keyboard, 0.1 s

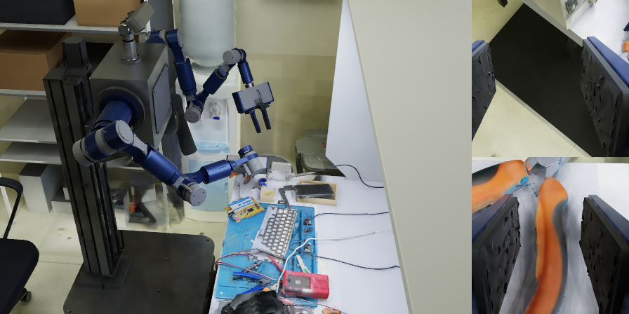R 51 1269 1739, 6 77 63, 100 0 -9, 28. L 110 1137 1868, 31 84 -45, -82 0 -57, 41. Camera 1288, 0 56 83, 100 0 0

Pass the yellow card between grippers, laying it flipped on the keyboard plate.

R> r8 L> x1
